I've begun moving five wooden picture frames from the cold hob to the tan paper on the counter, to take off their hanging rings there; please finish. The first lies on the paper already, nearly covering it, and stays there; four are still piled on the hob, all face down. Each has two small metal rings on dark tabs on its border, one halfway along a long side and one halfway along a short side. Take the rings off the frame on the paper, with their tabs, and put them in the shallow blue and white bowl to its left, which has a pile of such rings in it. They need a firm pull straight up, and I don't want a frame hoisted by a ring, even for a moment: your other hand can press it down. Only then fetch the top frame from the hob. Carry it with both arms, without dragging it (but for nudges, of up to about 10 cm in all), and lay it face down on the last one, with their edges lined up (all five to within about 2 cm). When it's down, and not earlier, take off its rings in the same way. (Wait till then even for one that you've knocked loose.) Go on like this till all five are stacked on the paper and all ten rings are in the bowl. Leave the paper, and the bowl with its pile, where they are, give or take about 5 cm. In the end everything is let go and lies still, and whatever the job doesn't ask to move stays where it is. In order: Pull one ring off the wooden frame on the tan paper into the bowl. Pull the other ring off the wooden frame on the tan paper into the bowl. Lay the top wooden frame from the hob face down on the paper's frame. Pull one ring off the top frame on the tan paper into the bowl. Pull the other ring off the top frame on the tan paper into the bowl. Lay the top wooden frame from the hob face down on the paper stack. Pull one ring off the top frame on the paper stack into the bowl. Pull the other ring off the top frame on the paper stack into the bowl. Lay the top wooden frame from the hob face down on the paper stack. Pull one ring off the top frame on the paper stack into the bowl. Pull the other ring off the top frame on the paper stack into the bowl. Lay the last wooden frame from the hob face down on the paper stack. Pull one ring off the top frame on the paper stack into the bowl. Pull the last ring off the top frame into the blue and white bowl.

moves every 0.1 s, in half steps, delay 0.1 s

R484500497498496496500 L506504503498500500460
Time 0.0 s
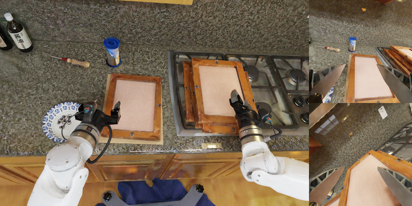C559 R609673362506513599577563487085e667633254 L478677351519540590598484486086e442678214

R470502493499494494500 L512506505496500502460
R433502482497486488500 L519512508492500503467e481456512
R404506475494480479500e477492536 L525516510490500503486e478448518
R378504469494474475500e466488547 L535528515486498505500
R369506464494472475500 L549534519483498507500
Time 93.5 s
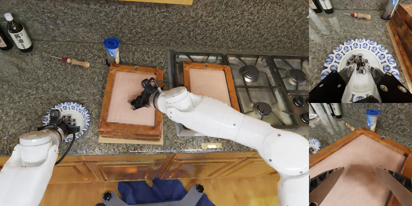C559 R505699373455570555577500564085e601626288 L432717346496574567600500506023e435645216

R500500498 L495512493
R500502498
hold
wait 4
R502496502 L500500498500500500514
R502492502 L500500498500500500511
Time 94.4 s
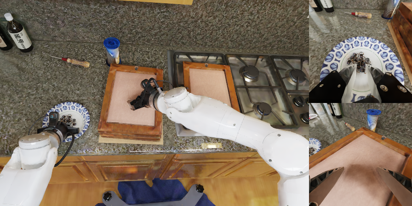C559 R505699373455570555577500564085e601625287 L431718345496574567600500507024e435645215

R502484500 L508488505500500500508
R504476502 L513474511
R518474504 L529442529502502500500
R530478503 L543418540504504500500
R544486504504500502500 L559402556506506501500
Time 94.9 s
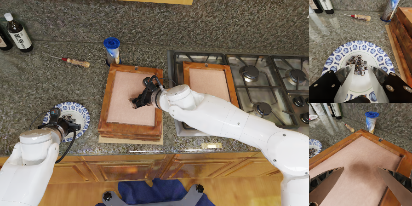C559 R508695373455571555577500564085e605623287 L436710349496574567600499506032e435642219

R554494505506500505500 L567400562506506501500
R556500505 L574410571506506503500
R552500505504500502500 L577422577506504503500
R540504504 L587450582
R534512503 L588472586504504500500
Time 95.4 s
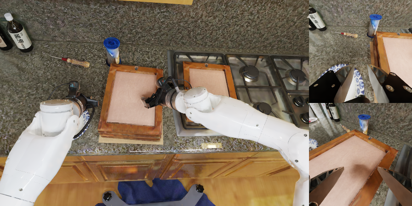C559 R521695374453567557577500564085e615622286 L456690367498571570600500503032e441634235

R516514501 L592494587504504500500
R506518501 L590502589504502500500
R500518498 L592504587504504500500e560508590
R500514500 L590502589504504500500e566516586
R498506500 L592502589
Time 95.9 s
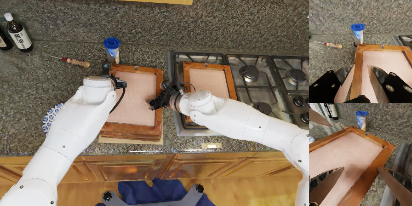C559 R523699374453567557577500564085e618623286 L481690390501569572600500498032e456631258

L594502591504504498500
L579510582
L564518570504500500500
L542514550
L525510530
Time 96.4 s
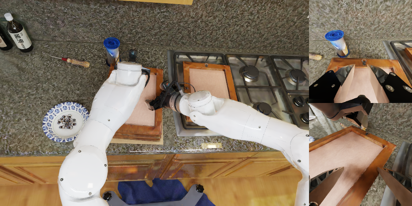C559 R523699374453567557577500564085e618623286 L502693409504567574600500495032e475635274

L505502514
L502502504
hold
L504500498
L506500499
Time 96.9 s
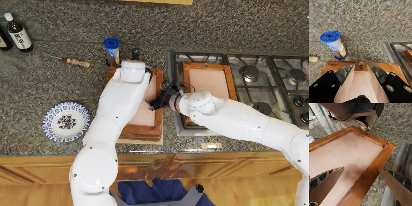C559 R523699374453567557577500564085e618623286 L502694410503567574600500496032e480636276

L504500498
hold
L504500500
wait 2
L504500498
L506500499
L504500498
R502508498 L504510498
R504516496 L502520498
R507522495 L500528496
R511530493 L498526498
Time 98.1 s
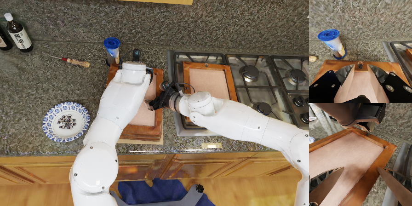C559 R522699374452566558577500564085e618624286 L503697410503567574600500496032e480637276

R511528493 L500522498
R513528491 L500520500
R513528491 L500512500500502500468
R513528491 L500506498500500500468
R513528491 L502506496498500500482
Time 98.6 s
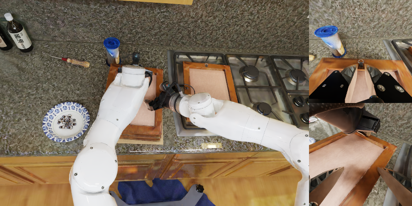C559 R522699374451565559577500564085e618624286 L502700411503566575600500496010e480639277

R513528491 L502506496498500500491
R513528491 L500506496498500500491
R513528491 L502506496498500500491
R513528491 L502498500
R513526491 L502490504
R513526491 L501480506
R513528491 L501470508
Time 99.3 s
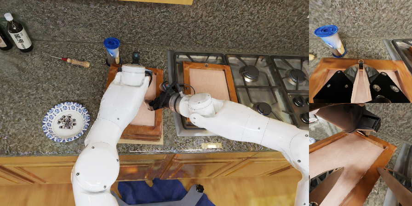C559 R522699374451565559577500564085e618624286 L502699411503568573600500496010e479637276

R513528491 L488450495
R513528491 L476432482502498500491
R513528491 L443460443498496500491
R513528491 L426488413
R511518495 L415500400496498500491
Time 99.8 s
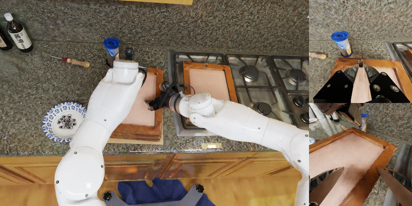C559 R522699374451565559577500564085e618624286 L489690401501568573600500499010e468633268

R508510497 L427500399496500500491e403508417
R508504499 L427500401496500500491e416516412
R506496501 L421498402496498500491
R504496500 L423502403496498500491
R502494502 L418508404
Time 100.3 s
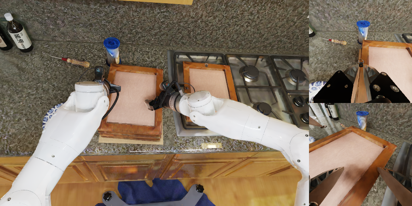C559 R523699374453567557577500564085e618623286 L465691375499571571600500502010e445636244

R502496502 L420534406496498500491
R502496502 L424552411
R502498502 L429570415496498500491
R502500500 L431582419494496499491
L446586433494498499491
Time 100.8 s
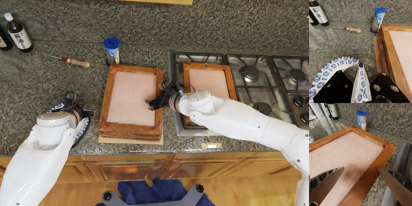C559 R523699374453567557577500564085e617623286 L444704352496573568600500505010e436642223

L453586443496498500491
L471564463
L482544476496498500491
L495516491
L496506496
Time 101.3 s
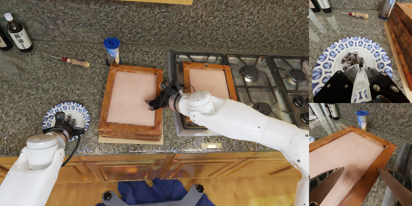C559 R522699374453567557577500564085e617623286 L436718344495575566600500507010e435646215

hold
hold
R502492502 L498500500500500500519
R502484502 L500500500500500500519
R502462502 L508488503500500498513
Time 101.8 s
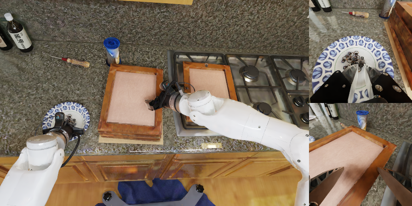C559 R523698374453568557577500564085e619622285 L436718344495575566600500507027e435646215

R502444502 L516476505500502496500
R531440509499506506500 L535440515503506494500
R561450512499510510500 L554414521503508492500
R587474516497514510500 L573396531503510490500
R595492517495516510500 L581392532503512490500
